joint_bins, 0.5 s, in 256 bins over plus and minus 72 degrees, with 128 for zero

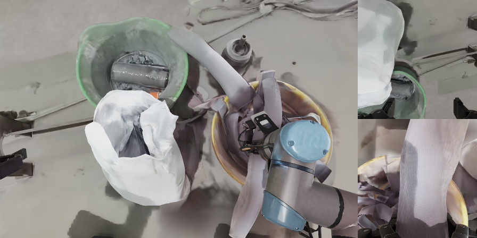R joints 76 -99 115 -108 -94 -8, 438 -288 425, 4 -8 -100, 9 99 -7, 70. L joints 72 -125 112 -102 -80 -15, 376 371 615, 46 3 -89, -2 100 3, 88. Camera 355 -53 1120, 24 4 -97, 7 -100 -3

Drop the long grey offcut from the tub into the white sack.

144 131 110 118 134 127 88 128 128 128 128 128 128 255
